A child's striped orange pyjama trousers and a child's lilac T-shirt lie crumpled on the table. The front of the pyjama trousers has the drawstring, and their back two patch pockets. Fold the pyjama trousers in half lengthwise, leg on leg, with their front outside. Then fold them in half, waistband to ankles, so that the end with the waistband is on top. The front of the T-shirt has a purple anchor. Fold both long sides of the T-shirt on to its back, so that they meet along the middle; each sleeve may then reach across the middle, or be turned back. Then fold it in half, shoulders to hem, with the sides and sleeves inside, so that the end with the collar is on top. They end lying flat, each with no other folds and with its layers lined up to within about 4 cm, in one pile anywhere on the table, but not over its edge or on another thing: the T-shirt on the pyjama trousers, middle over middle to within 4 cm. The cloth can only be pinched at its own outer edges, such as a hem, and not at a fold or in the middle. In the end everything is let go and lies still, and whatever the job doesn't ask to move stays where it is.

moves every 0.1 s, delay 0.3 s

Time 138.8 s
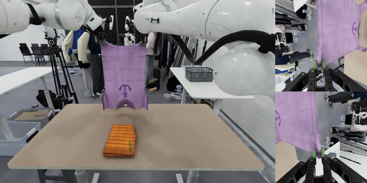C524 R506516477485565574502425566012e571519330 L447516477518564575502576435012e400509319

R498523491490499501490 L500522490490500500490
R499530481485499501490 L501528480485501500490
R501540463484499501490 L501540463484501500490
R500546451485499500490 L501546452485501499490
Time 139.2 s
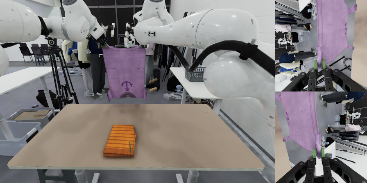C524 R507522485486562577502423563012e569522334 L447522485518561577503578437012e402511324

R500553439488499501490 L500554438489501499490
R501553437492500501490 L500552435492501500490
R502554435494499500490 L500553433494500500490
R501553434494499500490 L500553434494500500490
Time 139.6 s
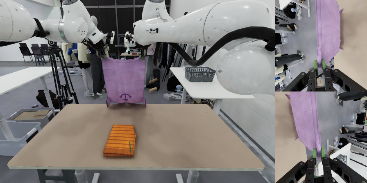C524 R506540469485578561502439579012e573516327 L447540469519577561502562421012e399508316

R501552435494500501490 L500552436494500500490
R501552435494500501490 L499553435494500500490
R500553435494499501490 L500552436494500499490
R500551436493499500490 L500552436494500499490
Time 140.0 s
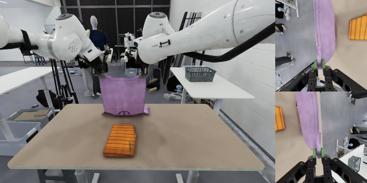C524 R506562442484584551501448586012e584507310 L448562442520583552501552415012e391504297

R501551436493499500490 L500552436493501499490
R500551435494500501490 L501551435493501499490
R500552435494500501490 L501551435494500499490
R501553435494499501490 L501551435494500500490
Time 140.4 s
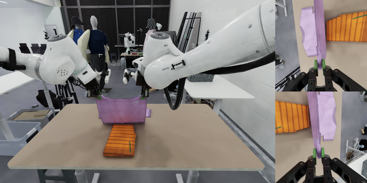C524 R506584414484590541501458591012e593505299 L448585415520588542501543410012e385504282

R500546440493499501490 L501547438493500500490
R500542442493500501490 L501542442493500499490
R500532451493500500490 L501532452494501499490
R500526459493499501490 L501526459494501499490
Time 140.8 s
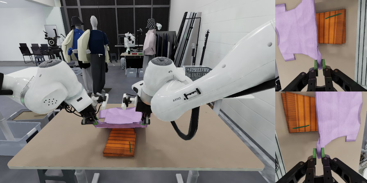C524 R506606387484593532500468595012e598504292 L448607387520593532501533405012e379507271

R500515472493499501490 L502516472493500499490
R500510479493499501490 L502511479492500499490
R500503490495500500490 L501504490495500499490
R501501496 L501501496
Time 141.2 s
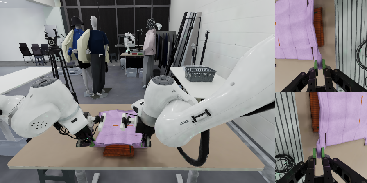C524 R506620368483596522500478598012e600504290 L448620369520595523500523403012e373510265

hold
hold
R501501498
hold
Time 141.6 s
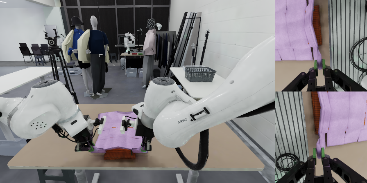C524 R506621365483597516500483599012e600504290 L448621365521596517501518402012e372510266

hold
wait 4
R500500500500500500519 L499500500500500500519
R500500500500500500519 L499500500500500500519
R500500500500500500519 L500500500500500500518
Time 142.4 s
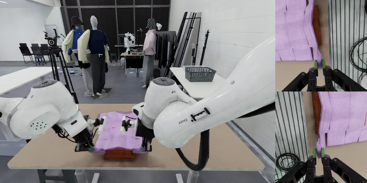C524 R506621364483597516500484599012e601504290 L448621365521596517500517402012e371510266

R500500500500500500511 L500500500500500500510
hold
hold
hold
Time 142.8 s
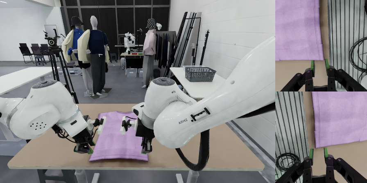C524 R506621364483597516500484599029e601504290 L448621365521596517500517402029e371510266

hold
hold
hold
hold
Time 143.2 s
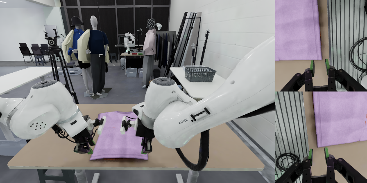C524 R506621364483597516500484599031e601504290 L448621365521596517500517402030e371510266

hold
R502486506500506501505 L495485507499494499506
R505472512499512501505 L491471513498488498506
R506475526497521500500 L488473526495480496500
R504490535495528500500 L490487536493473493500
R500502543495530500500 L491498545492471493500
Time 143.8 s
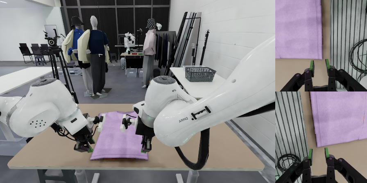C524 R506618366483597517506484598034e601504290 L447618367522596518507517402034e372510266

R500501541496530500500 L493497545493471493500
R501498539497531500500 L493496542493471493500
R502501540498531500500 L491499541492471493500
R501506542498530500500 L491503543491471493500
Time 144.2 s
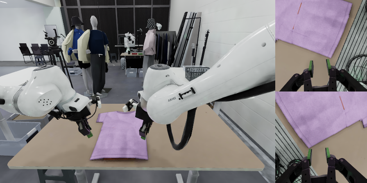C524 R508613381488598517546491588036e596504294 L442612382524595517547504412036e378507270

R501506542498530500500 L492504544492471493500
R501507541499530500500 L493506543492471493500
R502509541500530500500 L493507542491471493500
R502513543500529500500 L492511545491473493500
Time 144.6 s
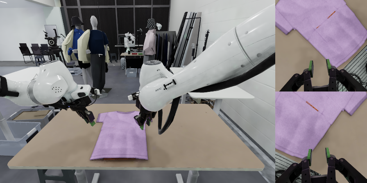C524 R509614397494598517581495558036e587506304 L438612400527595518581488442036e386504284

R502515545500528500500 L491514547492474494500
R502516545500521500500 L491515546494481495500
R502516542500513499500 L493515543496488497500
R501509523500506499500 L497509524498494498500
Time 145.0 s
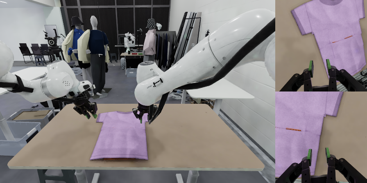C524 R510619414500599517598497517036e578510315 L433615418529594518595474484036e392504301

R500502507 L500503507
R500498497 L502498496
R502499499 L501499498
R502501500 L501502499
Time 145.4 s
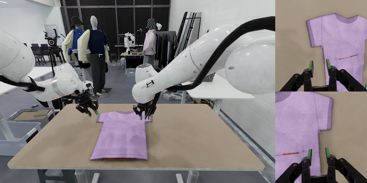C524 R510624428503598517600497501036e572516325 L430620432530594518595470501036e396507315

hold
hold
hold
hold
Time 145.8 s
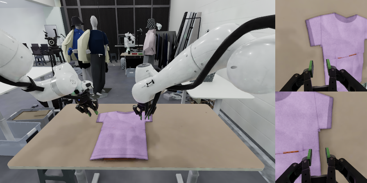C524 R510624427503599517600497501036e572516325 L430620431530594518595469501036e396507314

hold
R500514503
R499529505
R499534506
R499526505
R500513502
R500511501
R500509500
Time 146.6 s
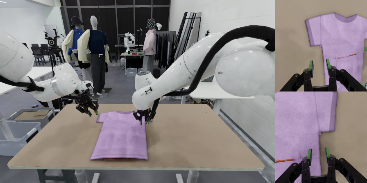C524 R510635428503599517600496500036e569519329 L431620431530594518595469500036e396507314

R500506501
hold
hold
R500501500501500500464
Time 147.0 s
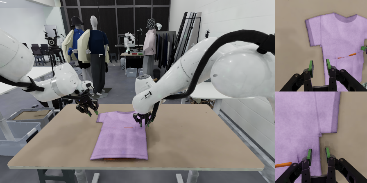C524 R510639429503599517600496500036e568520331 L431620431530594518595469500036e396507314

R499501500501500500464
R500501500500500500467
R501501499499500500475
R500501500500500500484
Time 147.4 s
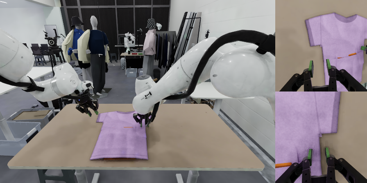C524 R510639429503598517600496500034e568520331 L431620431530594518595469500036e396507314

R499501500500500501489
R499501500500500501489
R499501500500500500489
hold
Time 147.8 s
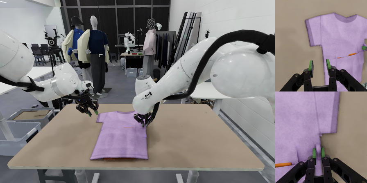C524 R510639429503598517600496500012e568520331 L431620431530594518595469500036e396507314

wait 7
R496484500
R492467501500500499490
R482455500500500497490
R476457499499500495490
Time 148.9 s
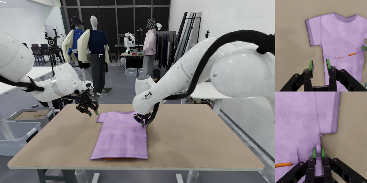C524 R510639429503598517600497500012e568520330 L431620431530594518595469500036e396507314

R464472500500501494490
R459480503500501493490
R459495503500500492490
R463506502500500492490
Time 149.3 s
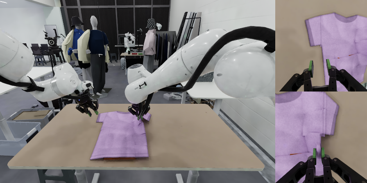C524 R501624429507598517600493501012e566520329 L431620431530594518595469500036e396507314

R473515503500501494490
R481517502500501495490
R493513500
R498510499
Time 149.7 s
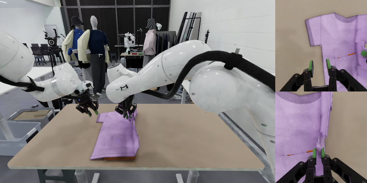C524 R484624429517597518598483501012e555530333 L431620431530594518595469500036e396507314

R502505499
hold
hold
R500502499
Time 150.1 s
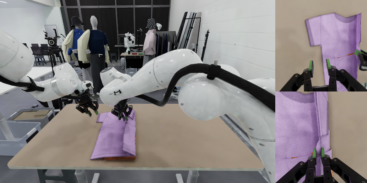C524 R480627429521596518598479500012e550536335 L431620431530594518595469500036e396507314

hold
hold
hold
hold
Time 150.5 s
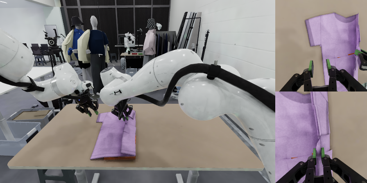C524 R480627430521596518598479500012e550536335 L431620431530594518595469500036e396507314

hold
hold
hold
hold
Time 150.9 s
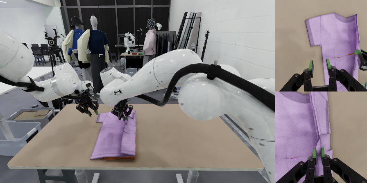C524 R480627430521596518598479500012e550536335 L431620431530594518595469500036e396507314

hold
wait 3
R500501499499500501519
R500501499499500501519
R501501499499500500519
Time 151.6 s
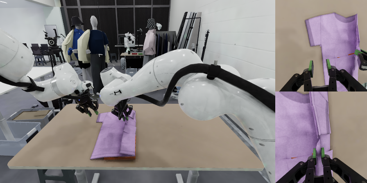C524 R480627430521596518598479500012e550536335 L431620431530594518595469500036e396507314

R501497501500500500511
R501495500
R501497499
R501499499
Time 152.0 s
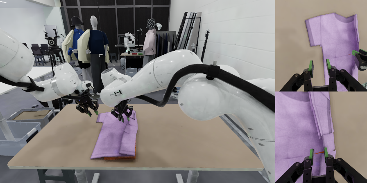C524 R480628429520597517598480500029e550536335 L431620431530594518595469500036e396507314

hold
hold
hold
hold
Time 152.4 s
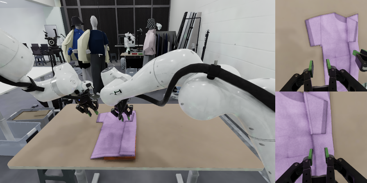C524 R480628429520597517598480500031e550536335 L431620431530594518595469500036e396507314

hold
R506483497500500501505 L501500500500501502500
R511465494500500503506 L503500500500501503500
R533459493500500507500 L506500500500500507500
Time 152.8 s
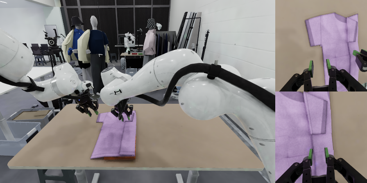C524 R481627429520597517598480500031e551534335 L431620431530594518595469500036e396507314

R551468494500500510500 L508501500500500509500
R561479496501500512500 L510502499500500511500
R559479495501499512500 L509503499500501511500
R557482493500499512500 L508504499500501512500
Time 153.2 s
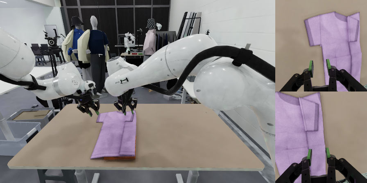C524 R489614427514598517599486500037e560525329 L432620431524595518597475499036e397507314

R559486495500500513500 L509504500500500512500
R559491495500500512500 L509504500500500511500
R556493494500499511500 L509505499500500510500
R549498495500499508500 L507505499499500507500
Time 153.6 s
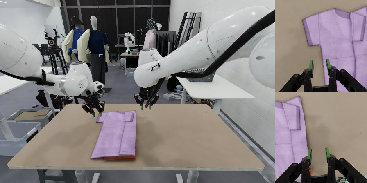C524 R515605426497598517600503500037e580510317 L437622430509598518600491498036e399508316

R545500498501500505500 L506505500500500505500
R522501499 L502502501
R503500500
R494500501 L499499501
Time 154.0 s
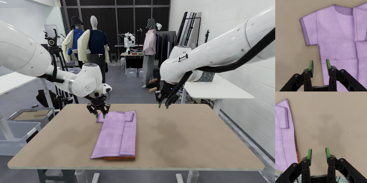C524 R539602424484597517599517500037e592506307 L441624430498598517600502498036e402509319

R499501502
R501500502
hold
hold
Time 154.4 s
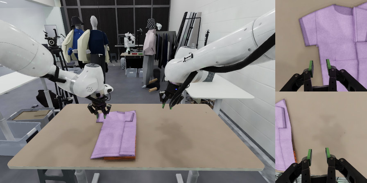C524 R542602424483597517598518500037e593505305 L442624430497598518600504498036e402509319

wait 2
L501514500500499500500
L502529500500497500500
L503534501500497500500
L504528502
L502515501
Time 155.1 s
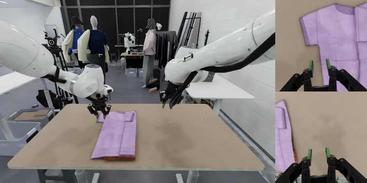C524 R542602424483597518598518500037e593505305 L441625430496598517600504498036e402509320

L501512501
L500510500
L501507500
L501503500
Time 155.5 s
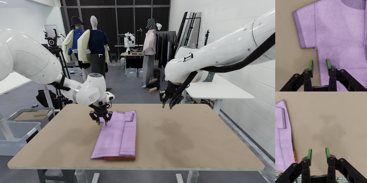C524 R542602424483597518598518500037e593505305 L442638430496598517600504501036e405512326

hold
L500501501500499500464
L500501501500499500464
L501501501500500500467
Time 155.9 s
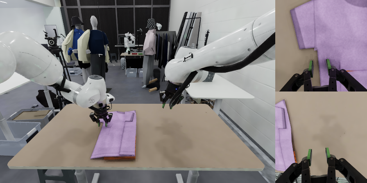C524 R542602424483597518598518500037e593505305 L442640430496598517600504501036e406513327

L501501500500500500476
L501501500500500500484
L500500500500500500489
L500500500500500500489
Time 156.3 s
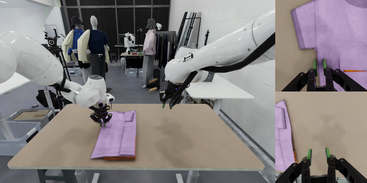C524 R542602424483597518598518500037e593505305 L442640430495598517600504502014e406513327

L500500500500500500489
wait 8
L502486501
L505472501
L512462500500500502490
L517465498499500503490
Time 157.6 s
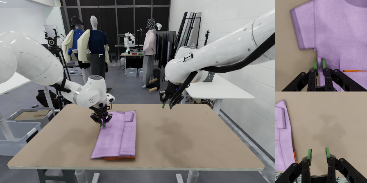C524 R542602424483597518598518500037e593505305 L443640430495598517600504502012e406513326

L526473499499499505490
L531476500500500505490
L537485501500500506490
L537494501499499506490
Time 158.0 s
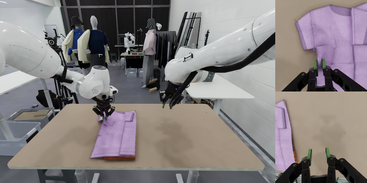C524 R542602424483597518598518500037e593505305 L448626430493598517600507502012e406511323

L532506503499499506490
L529512502500500506490
L520516501500500505490
L516516501500500504490
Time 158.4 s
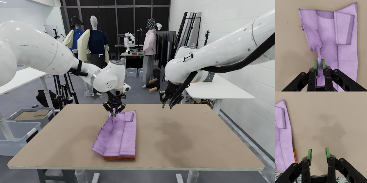C524 R542602424483597518598518500037e593505305 L464621430485597517599515502012e412514326

L506509500
L501508498
L499506497
L499505498
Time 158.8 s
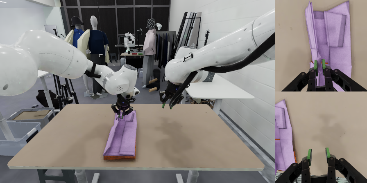C524 R542602424483597518598518500037e593505305 L472626432479596518598521502012e418519330

L499505498
L499505498
L500505498
L500505497
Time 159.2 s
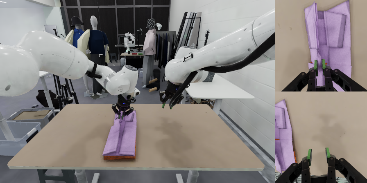C524 R542602424483597518598518500037e593505305 L472626432478596518598522502012e419519331

L500505498
L500505498
L500505498
L500505498
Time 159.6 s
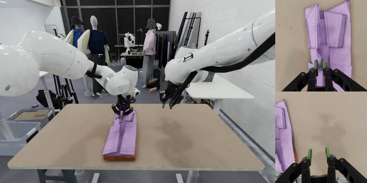C524 R542602424483597518598518500037e593505305 L472626432478596517598522502012e419519331

L500504498
L500504498
L500504498
L500504498499500500519
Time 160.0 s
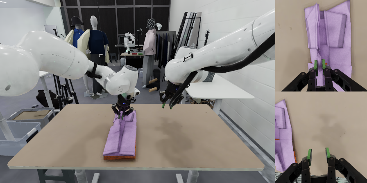C524 R542602424483597518598518500037e593505305 L472626431478596517598522502012e419519331

L500504498499500500519
L500504498499500500518
L501499500501500499510
L500497500
hold
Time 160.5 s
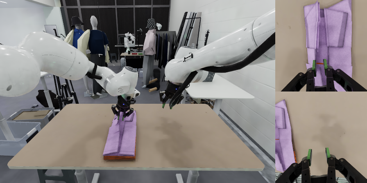C524 R542602424483597518598518500037e593505305 L472628431478596517598522502024e419520331

hold
hold
hold
hold
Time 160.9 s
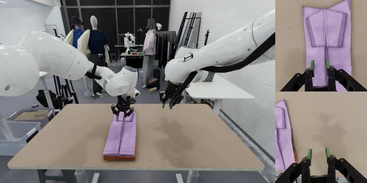C524 R542602424483597518598518500037e593505305 L472628431479596517598521502030e419519331

hold
hold
L502486502498506500500
L504472505497513499500
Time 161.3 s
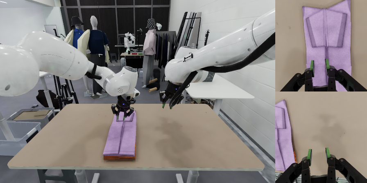C524 R542602424483597518598518500037e593505305 L472628431479596517598521502030e419519331

L500475511494521497500
L495489516493527496500
L494501522493528495500
L497498523495529495500
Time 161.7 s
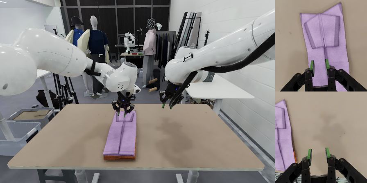C524 R542602424483597518598518500037e593505305 L473621433482597518597520487030e417519331

L498495520496530495500
L497497520496529494500
L497501521497529494500
L498501521499529494500
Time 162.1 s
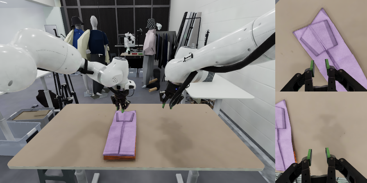C524 R542602424483597518598518500037e593505305 L471619442495599514583512446030e413520335

L499500520500529494500
L497500520500530494500
L497502522501530493500
L497504521502529493500
